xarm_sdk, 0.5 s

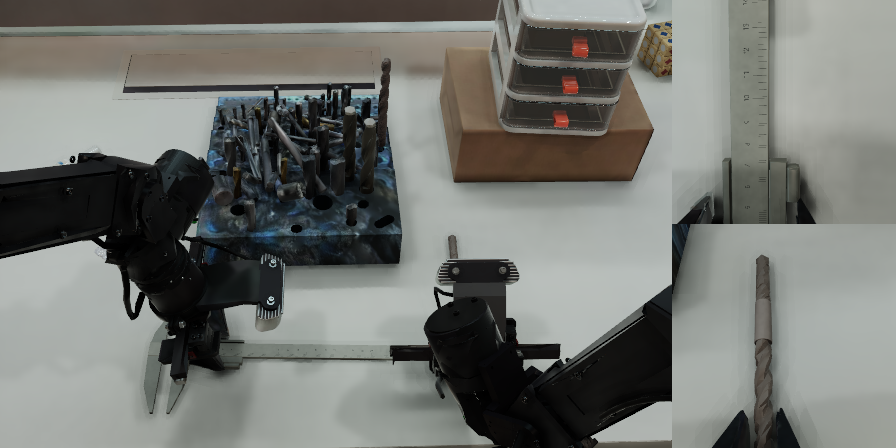R 351 -153 9, 84 -5 -53, -6 -100 0, 15. L 327 114 14, -2 -29 -96, -100 5 1, 41. Camera -124 13 718, 66 -4 -75, -5 -100 1
right.set_servo_cartesian([350.7, -153.4, 9.2, 179.7, -57.8, -3.3])
right.set_gripper_position(142)
left.set_servo_cartesian([327.0, 114.1, 13.6, 179.4, -16.9, -92.5])
left.set_gripper_position(395)

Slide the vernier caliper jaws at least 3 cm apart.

right.set_servo_cartesian([326.2, -154.5, 24.7, 178.6, -57.2, -2.4])
right.set_gripper_position(331)
left.set_servo_cartesian([327.4, 113.8, 13.6, 179.4, -16.9, -92.3])
left.set_gripper_position(178)
